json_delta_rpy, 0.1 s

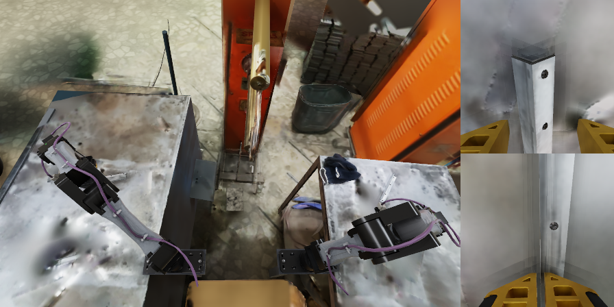R 67 -475 31, -1 4 -100, -18 -98 -4, 1. L 309 590 25, 1 -1 -100, 98 18 1, 46. Camera -81 46 921, 49 -1 -87, 0 -100 1

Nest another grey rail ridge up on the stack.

{"right": {"position": {"x": 0.7, "y": 1.8, "z": 15.3}, "rotation": {"roll": -0.1, "pitch": 0.0, "yaw": 0.0}, "grip": 0.00}, "left": {"position": {"x": 0.1, "y": -0.1, "z": 14.3}}}
